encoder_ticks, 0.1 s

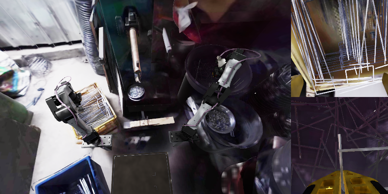R joints -38 122 129 -84 -11 -33, 371 -564 573, 30 0 -95, -6 -100 -2, 3. L joints 28 104 67 -53 0 -78, 275 458 398, -2 -1 -100, 96 29 -2, 93. Camera -197 -32 1355, 47 -2 -88, -6 -100 -1
1613,3431,3520,1090,1927,1668,3,2371,3236,2807,1443,2051,1157,93

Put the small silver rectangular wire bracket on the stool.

1624,3366,3489,1080,1921,1647,0,2371,3236,2807,1443,2051,1157,94
